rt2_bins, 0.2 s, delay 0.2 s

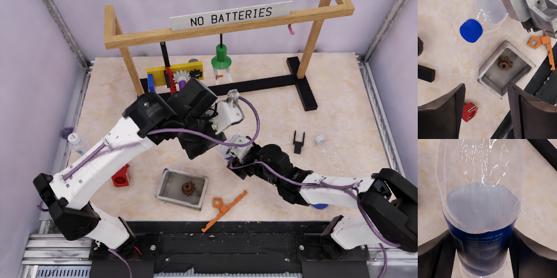R 263 -32 102, 63 69 -37, 78 -55 30, 56. L 218 69 275, 33 -37 -87, -90 -41 -17, 49. Camera -157 16 960, 49 4 -87, 1 -100 -4

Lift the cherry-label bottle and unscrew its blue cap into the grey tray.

0 129 130 127 129 122 134 210 128 128 128 129 128 128 116
